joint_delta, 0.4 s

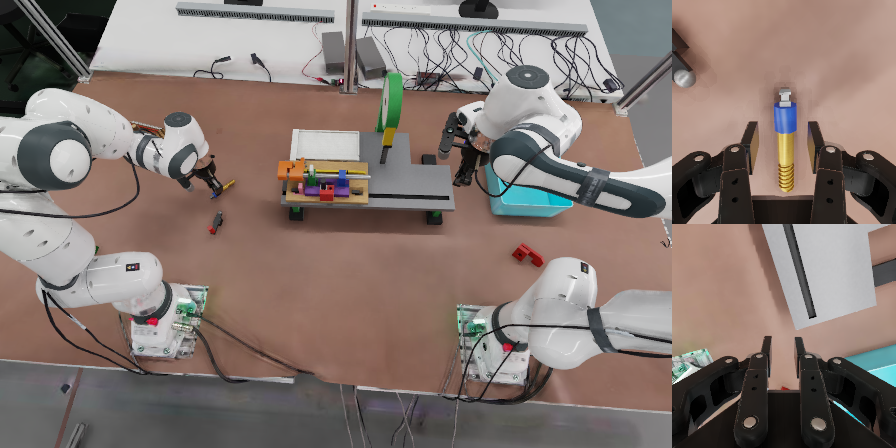R joints 67 -36 -32 -140 -19 109 -26, 343 -330 330, 1 0 -100, 96 -28 1, 22. L joints 14 11 -22 -148 11 155 -155, 424 453 45, -4 3 -100, 68 73 0, 40. Camera -163 -22 1113, 41 2 -91, 7 -100 1

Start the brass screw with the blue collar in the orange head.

R500500500500500500500499 L504490502489483512504499
